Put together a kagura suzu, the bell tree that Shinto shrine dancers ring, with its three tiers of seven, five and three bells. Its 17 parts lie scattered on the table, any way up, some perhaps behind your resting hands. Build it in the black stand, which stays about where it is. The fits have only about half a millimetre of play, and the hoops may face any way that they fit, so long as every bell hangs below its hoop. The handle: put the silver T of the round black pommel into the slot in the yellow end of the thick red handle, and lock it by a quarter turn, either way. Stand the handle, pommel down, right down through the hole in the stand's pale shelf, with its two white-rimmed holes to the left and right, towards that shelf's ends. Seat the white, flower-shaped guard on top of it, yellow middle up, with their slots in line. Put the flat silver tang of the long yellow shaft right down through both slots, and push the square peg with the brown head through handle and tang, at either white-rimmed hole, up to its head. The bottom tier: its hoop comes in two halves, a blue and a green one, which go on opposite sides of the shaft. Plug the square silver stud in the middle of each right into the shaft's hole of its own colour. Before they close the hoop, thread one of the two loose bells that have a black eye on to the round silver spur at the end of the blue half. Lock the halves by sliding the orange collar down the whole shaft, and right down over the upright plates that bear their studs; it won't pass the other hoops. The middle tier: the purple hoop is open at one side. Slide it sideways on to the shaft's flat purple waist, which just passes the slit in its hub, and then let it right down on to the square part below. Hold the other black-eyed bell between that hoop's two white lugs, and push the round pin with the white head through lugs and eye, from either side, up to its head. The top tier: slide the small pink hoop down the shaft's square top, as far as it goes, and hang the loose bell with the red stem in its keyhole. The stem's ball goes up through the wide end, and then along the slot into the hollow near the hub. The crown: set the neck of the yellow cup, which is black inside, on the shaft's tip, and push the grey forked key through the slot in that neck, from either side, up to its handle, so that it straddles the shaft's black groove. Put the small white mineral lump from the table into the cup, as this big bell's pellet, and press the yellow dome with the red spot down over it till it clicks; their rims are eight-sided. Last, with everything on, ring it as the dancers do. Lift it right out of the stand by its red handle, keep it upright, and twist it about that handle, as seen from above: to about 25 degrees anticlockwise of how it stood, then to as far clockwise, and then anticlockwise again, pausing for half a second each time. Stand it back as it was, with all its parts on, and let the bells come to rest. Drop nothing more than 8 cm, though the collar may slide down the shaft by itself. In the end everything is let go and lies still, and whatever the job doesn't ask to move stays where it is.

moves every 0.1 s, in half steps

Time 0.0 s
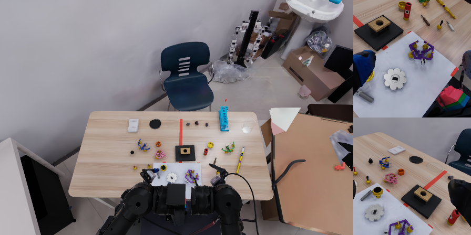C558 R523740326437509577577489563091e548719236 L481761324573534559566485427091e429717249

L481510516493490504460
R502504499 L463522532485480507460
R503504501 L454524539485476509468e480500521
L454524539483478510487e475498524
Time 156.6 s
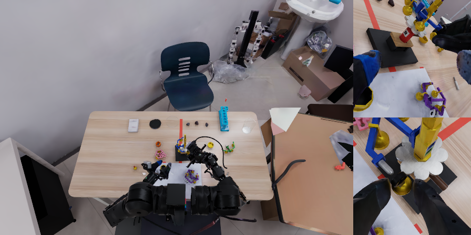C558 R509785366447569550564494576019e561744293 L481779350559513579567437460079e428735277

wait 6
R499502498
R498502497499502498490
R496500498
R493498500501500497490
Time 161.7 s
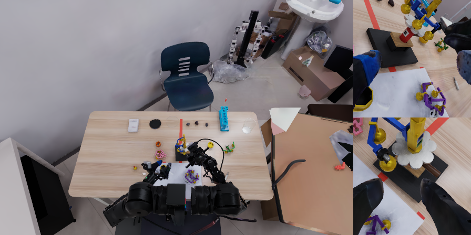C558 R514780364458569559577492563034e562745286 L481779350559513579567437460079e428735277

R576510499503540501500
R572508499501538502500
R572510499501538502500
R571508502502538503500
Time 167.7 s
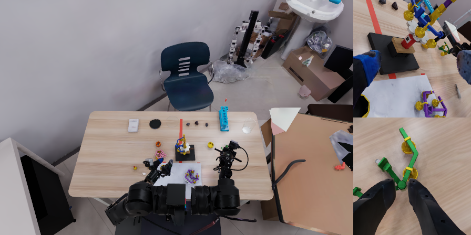C558 R578799378536566566588500452009e552747293 L484778355556513582567435464079e431737278

R508466498 L540478539499494491500
R503462498 L540486548496490493500
R505466501 L536482537499494494500
R498474504504494495492 L533484536497494495500
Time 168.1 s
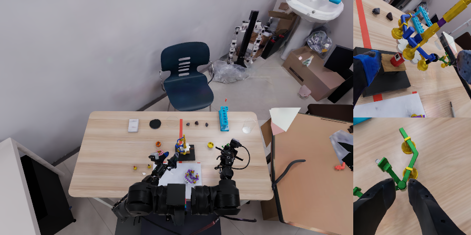C558 R578794378536566566588500452009e553747291 L491775363552513585567433469079e436741282

R488480500501488495492 L538488545494490494500
R492484498500490496492 L533486536498494492500
R472480500501480497492 L514496512
R452474498501468497492 L497508499
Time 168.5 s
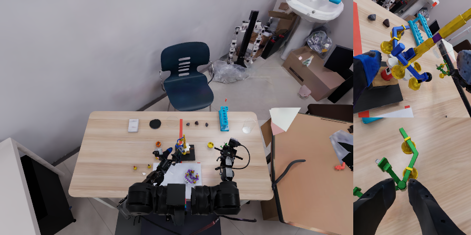C558 R574790378529566570592499462009e555747288 L496772369549511586565430472079e440744285

R439470499500460496492 L501506497
R440472497500460496492 L501504497
R441474498502460496492 L501504497
R442474497501460497492
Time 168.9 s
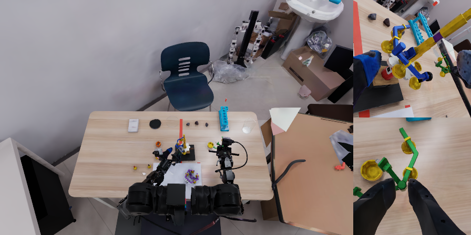C558 R562785378510565575599497489009e558746284 L496772369549511586565430472079e440744285

R444478496500462496492
R447476497502464496492
R460482499501474497492
R475486501501484497492
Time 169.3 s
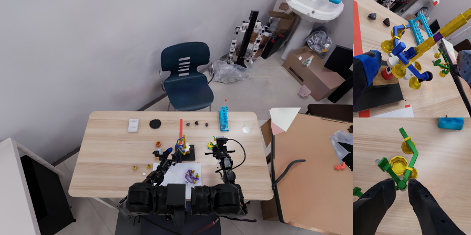C558 R553782377496566575600496509009e561745284 L496772369549512586565430472079e440744285

R481488504502488499492
R480488502502486499492
R464482503503476498492
R448476503503466498492
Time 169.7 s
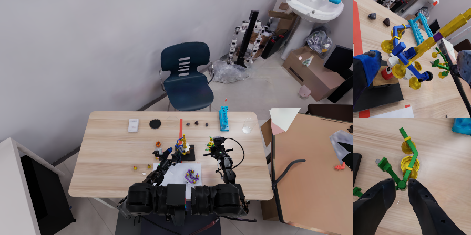C558 R547781376486567573597496522009e563744284 L496772369549512586565430472079e440744285

R440474501502462496492
R440472501502462496492
R438470502502462499492
R443472502502464499492
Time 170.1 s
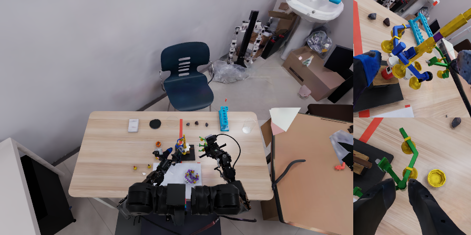C558 R535777375468567567588495547009e565743288 L496772369549512586565430472079e440744285

R461478505503476498492
R467484503503482498492e492502514
R468488501502486499492
R466488502503488501492
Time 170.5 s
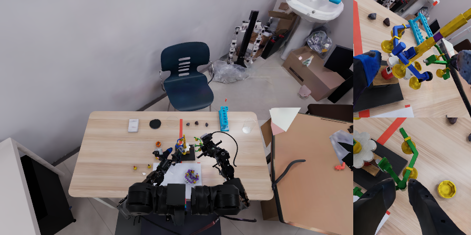C558 R529775375461568562582495557009e564743290 L496772369549512586565430472079e440744285

R474488504503490501492
R476492503503494501492
R480494502
R478496502
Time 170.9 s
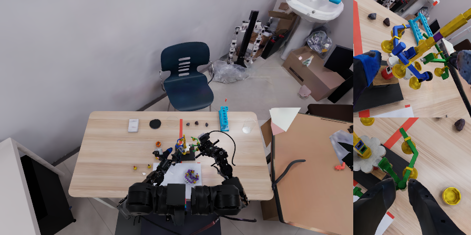C558 R526774375459567561580494560009e563743291 L496772369549512586565430472079e440744285

R479496503
R478496502
R482496501
R489494502
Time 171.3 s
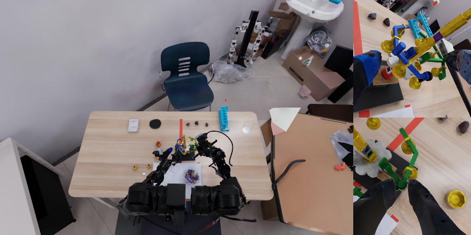C558 R523774375459567561580495560009e562744292 L496772369549512586565430472079e440744285

R495494503
R495494503
R495494503
R495494503
R497496502
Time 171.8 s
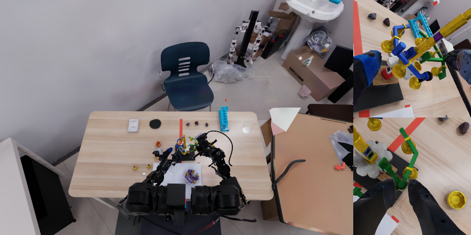C558 R523774375459567562580494560009e562744292 L496772369549512586565430472079e440744285

hold
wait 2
R494500501
R488500500
R488500500
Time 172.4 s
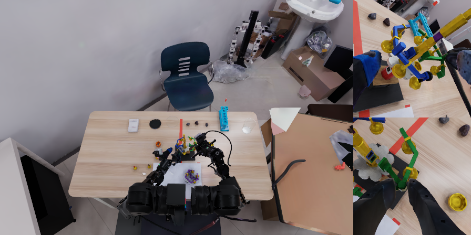C558 R521774375458567562580494560009e561744292 L496772369549512586565430472079e440744285

R493500500
hold
hold
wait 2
R500500500497498499492
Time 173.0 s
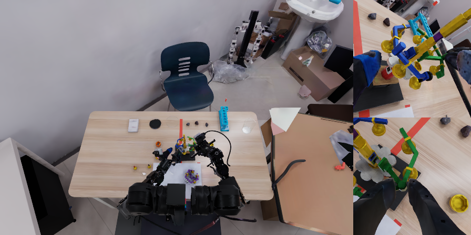C558 R521774375459567562580494560009e561744292 L496772369549512586565430472079e440744285

R499502498
R498502501
R495504499
R490502499
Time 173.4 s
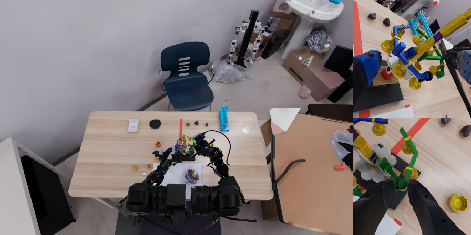C558 R520774375459567561579494560009e560744293 L496772369549512586565430472079e440744285

R490502499
R493502500
hold
hold
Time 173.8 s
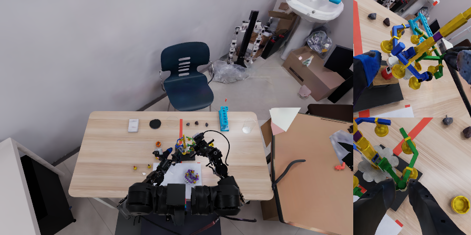C558 R519774375459567561579494561009e560745293 L496772369549512586565430472079e440744285

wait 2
R497500499
R493500500
R490502499
R490500499
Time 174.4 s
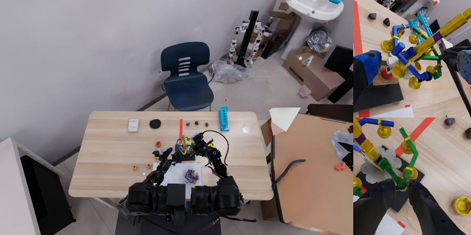C558 R518774375458568561579494561009e559745293 L496772369549512586565430472079e440744285

R491500501
R491500501
R493500500
R495498499
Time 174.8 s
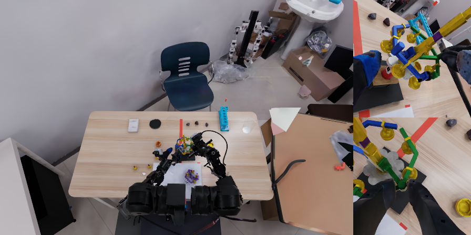C558 R516774375459568561579494561009e558745293 L496772369549512586565430472079e440744285

R496498498
hold
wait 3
R499502498500498500514
R500500500
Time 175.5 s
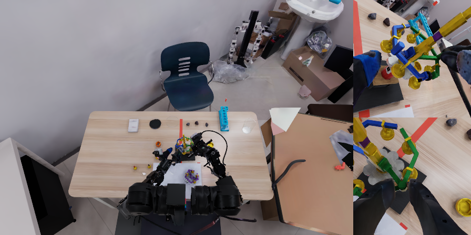C558 R516774375459568561579494560015e558745293 L496772369549512586565430472079e440744285

R500502500500500500519
R503502501500500500509
R502500499500500500505
R503500501
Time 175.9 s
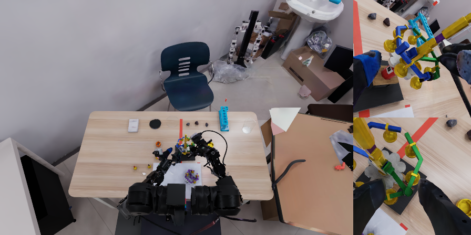C558 R516774375458567561579494561029e558745293 L496772369549512586565430472079e440744285

hold
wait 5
R513486483497502499500 L490502506498498504477
R526470466 L480502514495496508477
R525470471500502500540 L474504518493496509486
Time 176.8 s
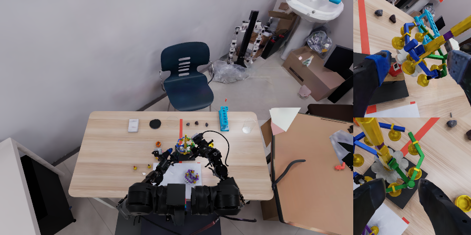C558 R517770373458567560579495561029e560745292 L494774369548516586568431475059e439743285

R519482484502502499540 L475502520493496509500
R509482495504504502538 L461508528489494513500
R507476500505506504519 L449512535485492518500
R505486501504504502507 L438518540481490523500
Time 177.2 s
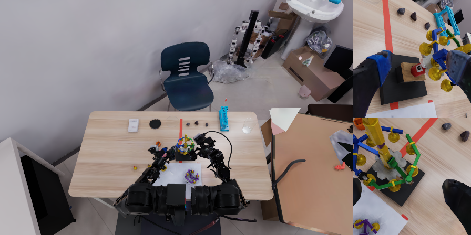C558 R519766371458565563580494560079e561744289 L485779373542532585576437486057e437742287

R505496501 L438520540479490524500
R504502500 L457510530487492517500e502500511
R503502498 L459512529488492519500e507502512
R503502498 L452524529481490523500
